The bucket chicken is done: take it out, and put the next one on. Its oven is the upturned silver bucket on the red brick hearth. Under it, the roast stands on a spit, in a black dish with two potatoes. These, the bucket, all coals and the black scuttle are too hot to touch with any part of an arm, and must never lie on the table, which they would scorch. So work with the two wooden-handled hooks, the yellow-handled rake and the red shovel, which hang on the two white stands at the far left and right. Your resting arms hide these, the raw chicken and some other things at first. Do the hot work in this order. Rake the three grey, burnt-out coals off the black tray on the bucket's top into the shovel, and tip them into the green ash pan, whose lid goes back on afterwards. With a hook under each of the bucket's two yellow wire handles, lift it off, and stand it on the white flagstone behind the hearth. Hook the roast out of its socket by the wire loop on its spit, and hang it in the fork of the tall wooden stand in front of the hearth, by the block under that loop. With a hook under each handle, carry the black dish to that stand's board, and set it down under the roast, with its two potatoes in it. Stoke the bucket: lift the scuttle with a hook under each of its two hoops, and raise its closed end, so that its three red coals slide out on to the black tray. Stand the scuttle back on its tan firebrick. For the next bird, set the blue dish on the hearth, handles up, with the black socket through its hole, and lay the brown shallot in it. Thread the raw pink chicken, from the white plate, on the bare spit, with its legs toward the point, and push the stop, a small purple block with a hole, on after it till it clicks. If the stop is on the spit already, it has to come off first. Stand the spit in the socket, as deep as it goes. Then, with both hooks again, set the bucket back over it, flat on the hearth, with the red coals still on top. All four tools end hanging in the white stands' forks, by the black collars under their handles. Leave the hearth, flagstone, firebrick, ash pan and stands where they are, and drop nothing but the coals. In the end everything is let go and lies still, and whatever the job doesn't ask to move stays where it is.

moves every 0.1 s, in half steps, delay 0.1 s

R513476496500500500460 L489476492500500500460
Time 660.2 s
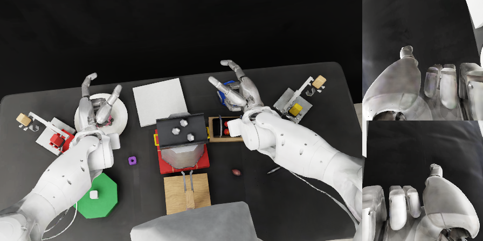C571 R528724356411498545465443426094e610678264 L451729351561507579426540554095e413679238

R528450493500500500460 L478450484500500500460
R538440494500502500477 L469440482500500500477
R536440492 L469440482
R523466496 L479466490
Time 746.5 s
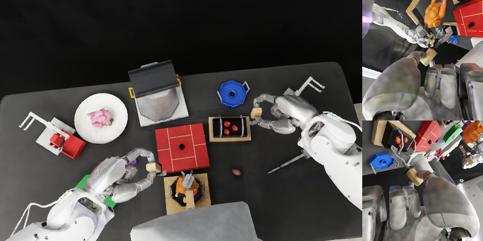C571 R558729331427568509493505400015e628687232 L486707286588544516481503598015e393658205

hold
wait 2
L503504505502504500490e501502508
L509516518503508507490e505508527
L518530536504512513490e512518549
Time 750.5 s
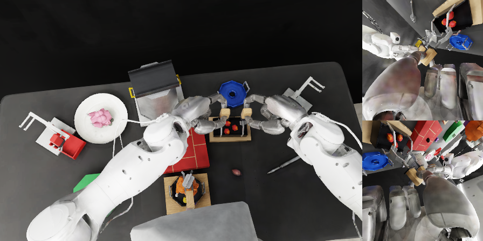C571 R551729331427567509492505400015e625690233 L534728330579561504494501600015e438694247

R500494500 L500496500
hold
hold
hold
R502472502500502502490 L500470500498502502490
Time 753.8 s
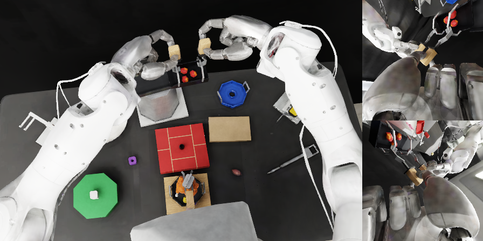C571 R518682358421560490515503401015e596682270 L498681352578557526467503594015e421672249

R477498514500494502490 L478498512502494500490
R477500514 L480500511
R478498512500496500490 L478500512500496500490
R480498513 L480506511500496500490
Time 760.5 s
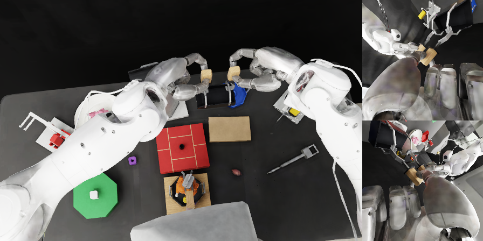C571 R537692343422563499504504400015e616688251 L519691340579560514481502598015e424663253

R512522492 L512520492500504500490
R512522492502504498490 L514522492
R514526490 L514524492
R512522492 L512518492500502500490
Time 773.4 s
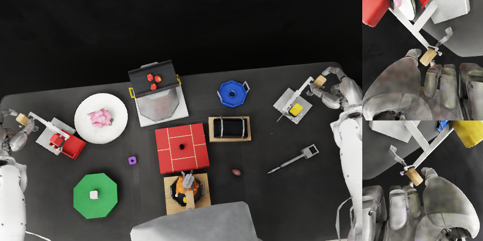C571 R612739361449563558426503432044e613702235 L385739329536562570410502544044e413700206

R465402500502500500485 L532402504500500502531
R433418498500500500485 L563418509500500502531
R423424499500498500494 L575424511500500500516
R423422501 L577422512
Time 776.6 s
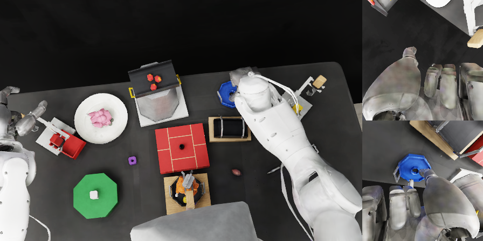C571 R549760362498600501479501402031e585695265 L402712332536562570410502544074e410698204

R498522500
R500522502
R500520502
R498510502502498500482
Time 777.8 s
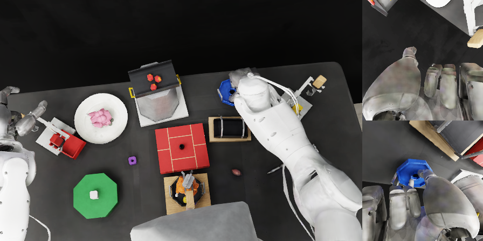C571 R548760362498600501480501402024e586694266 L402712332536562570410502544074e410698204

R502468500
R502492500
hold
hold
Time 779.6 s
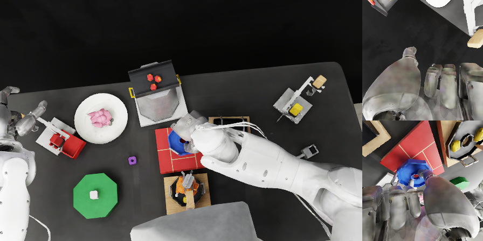C571 R506752316497600499539501408024e596690266 L402712332536562570410502544074e410698204

R499500496
hold
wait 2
R500504500
R500506500
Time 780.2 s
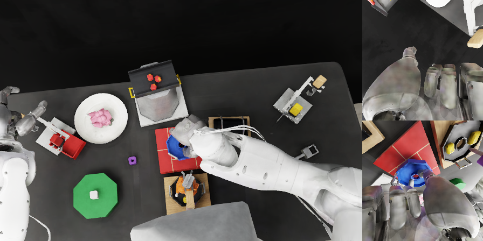C571 R505752314497600499540500408024e596690266 L402712332536562570410502544074e410698204

R500508500
R500508502
R498508500
R498506500e498514489
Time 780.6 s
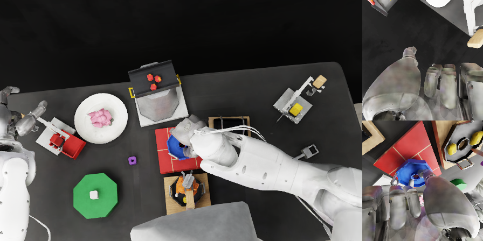C571 R505753315497600499540500408024e596690265 L402712332536562570410502544074e410698204

R500506500e498516489
R500510498
R500508500
R498508500
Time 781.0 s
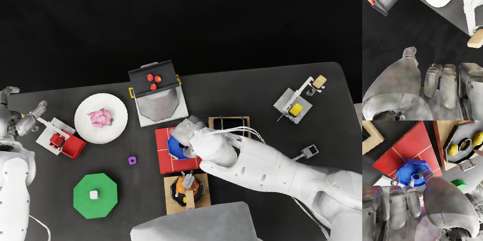C571 R505755315497600499540500408024e595692264 L402712332536562570410502544074e410698204

R498508500
R500506500
R500506500e498514489
R500508500e496516489
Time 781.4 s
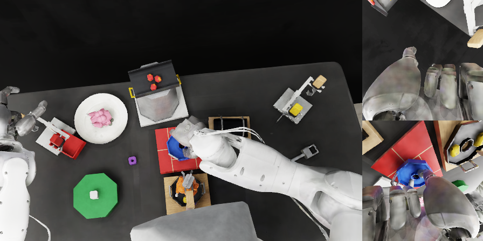C571 R505756315497600499540500408024e595693264 L402712332536562570410502544074e410698204

R500510498
R500508500
R500508500
R500506500
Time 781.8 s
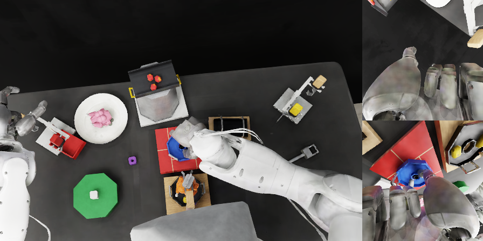C571 R505758315497600499540500408024e594695262 L402712332536562570410502544074e410698204

R500504500
R500500500
hold
R500500498
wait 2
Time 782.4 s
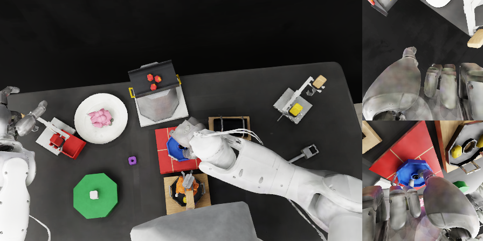C571 R505758315497600499540500408024e594695262 L402712332536562570410502544074e410698204

hold
hold
R502500500500500500514
R502500500500500500511
R500500500500500500506
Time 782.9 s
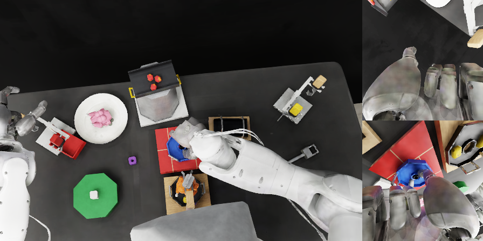C571 R505758315497600499540500408027e594695262 L402712332536562570410502544074e410698204

hold
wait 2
R500466500
R500430500
R510422500
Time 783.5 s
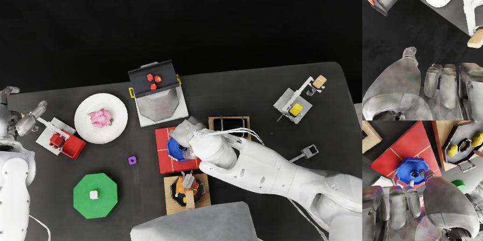C571 R505751314497600499540500408030e596693263 L402712332536562570410502544074e410698204

R521426494
R537434486
R550442480e550488478
R533470487e529496483
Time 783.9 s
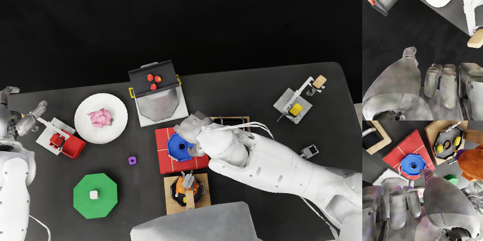C571 R512736312497600499540501408030e602690262 L402712332536562570410502544074e410698204

R511496496
hold
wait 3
R496502497500500502500e500504498
R491504492499502506500e498514487
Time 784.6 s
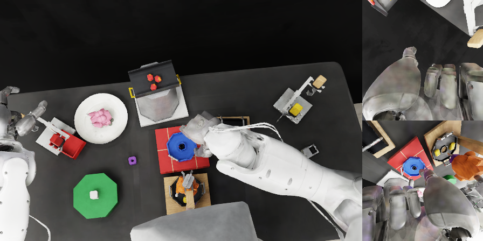C571 R513736311497600499540500408030e605691259 L402712332536562570410502544074e410698204

R486506487498506512500e498528475
R483510481497510518500e498540463
R486514477496512522500e499548449
R492518476496516524500e497554435
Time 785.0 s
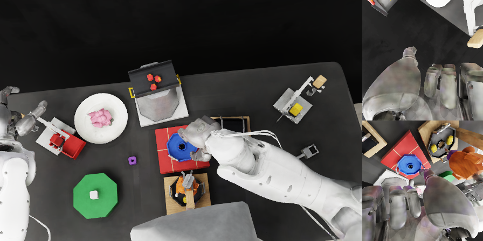C571 R510737308484599498533503406030e605697252 L402712332536562570410502544074e410698204

R502522478494522523500e497556422
R516526480494528521500e497552412
R532530481495532519500e499546400
R550536482495536517500e501538392
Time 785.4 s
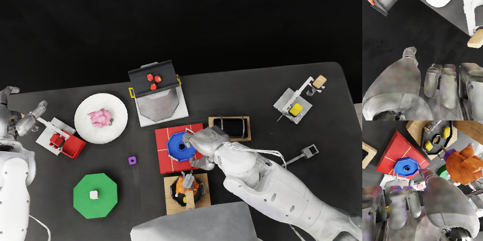C571 R513741304470595499517504401030e604707237 L402712332536562570410502544074e410698204

R568542484494538511500e501526391
R583546480495538507500e501516391
R589546477495536503500e502506395
R592544474496534497500e502496405
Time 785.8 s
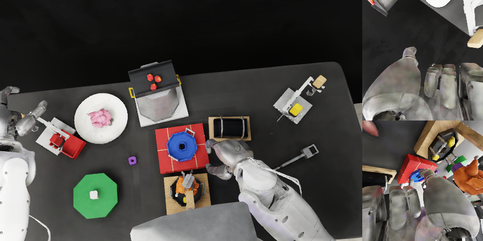C571 R528749301463593506489502401030e605712215 L402712332536562570410502544074e410698204

R590538473497530495500e501490415
R578532473497524495500e500488431
R559524476497518495500e501488449
R535514486499510496500e499492471
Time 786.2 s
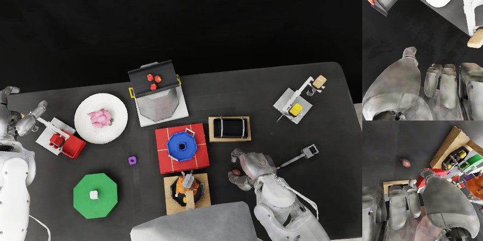C571 R546757296467594511469500405030e605710199 L402712332536562570410502544074e410698204

R515504495e500498490
hold
hold
hold
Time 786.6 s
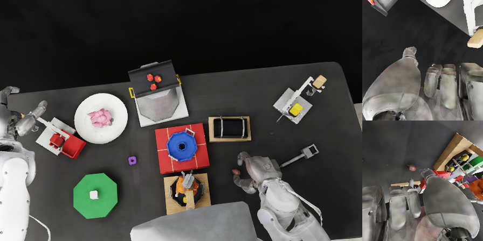C571 R549758294469594512466501406030e605709195 L402712332536562570410502544074e410698204

hold
R500502502506502513500
R500502502509504528500
R501512496508502526500
R501518496506502521500
R500520498504502513500e516492503
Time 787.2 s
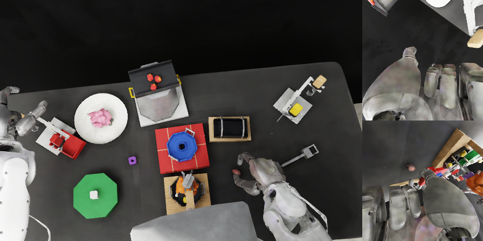C571 R549759294454587518464501407030e606708192 L402712332536562570410502544074e410698204

R500520500e518494513
R502520502
R500520500
R500520500
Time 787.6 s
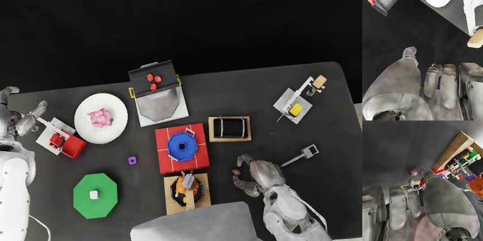C571 R549764294451585519464500407030e608707193 L402712332536562570410502544074e410698204

R500520500e510498514
R500510500500500500476e512496512
R502502502500500498476
R500500500500500500491
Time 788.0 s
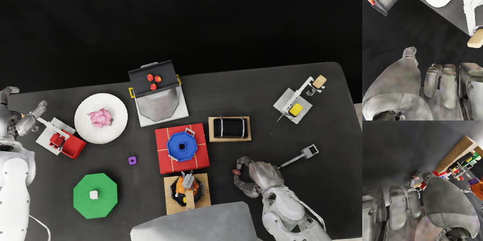C571 R549767294452585519464500407016e609707195 L402712332536562570410502544074e410698204

R500500500500500500495
R500500500500500500495
R500500500500500500495
R500476500
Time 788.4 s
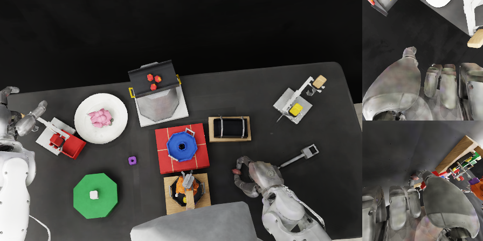C571 R549767294452585519464500407015e609707195 L402712332536562570410502544074e410698204

R500450500
R489442502
R479442504
R463442512
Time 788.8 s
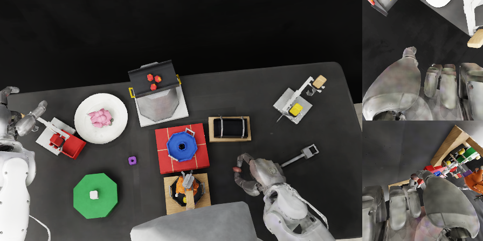C571 R547755295452585519464500407015e609706195 L402712332536562570410502544074e410698204

R451444516
R470466511
R493490505e486508498
Re489504492
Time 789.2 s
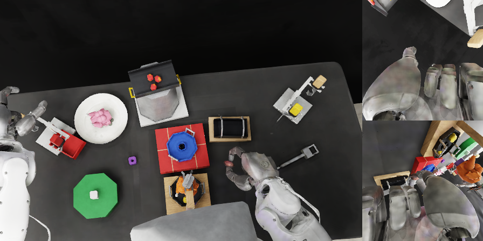C571 R541748297452585519464501407015e607709197 L402712332536562570410502544074e410698204

hold
hold
hold
R492500501500496500490e497502506
R472502507500488498490e492510523
